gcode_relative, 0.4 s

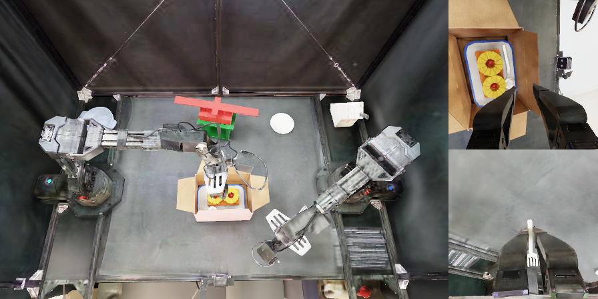R -165 -221 73, 15 -18 -97, 76 65 0, 4. L -73 -7 211, -35 -27 -90, -93 1 36, 22. Camera -308 4 1033, 42 -2 -91, -2 -100 1

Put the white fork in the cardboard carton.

T1 G91 G1 X26.3 Y47.7 Z76.7 A9.6 B5.5 C-8.9 S0.0
T2 G91 G1 X-17.2 Y25.6 Z-3.9 A-13.3 B6.8 C12.3 S39.6
